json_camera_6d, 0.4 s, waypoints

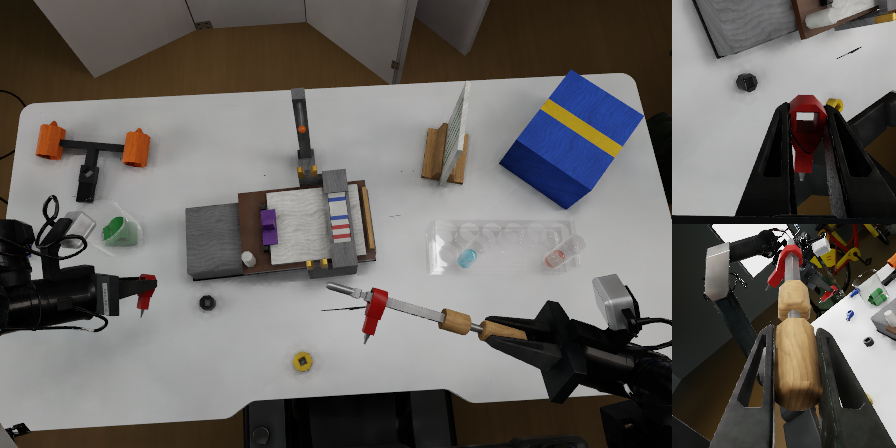R 174 117 564, -95 -29 -10, 8 -55 83, 22. L -267 82 722, 63 -9 77, 77 0 -64, 22. Camera 895, 0 -30 -95
{"right": {"position": [0.174, 0.117, 0.564], "rotation": [0.301, -0.785, -0.542, 0.078, -0.546, 0.834], "gripper": 0.022}, "left": {"position": [-0.267, 0.082, 0.722], "rotation": [-0.053, -0.996, -0.067, 0.772, 0.002, -0.635], "gripper": 0.022}}

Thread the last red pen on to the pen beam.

{"right": {"position": [0.174, 0.116, 0.566], "rotation": [0.300, -0.789, -0.536, 0.078, -0.540, 0.838], "gripper": 0.000}, "left": {"position": [-0.167, 0.066, 0.643], "rotation": [-0.116, -0.993, 0.019, 0.517, -0.076, -0.853], "gripper": 0.000}}
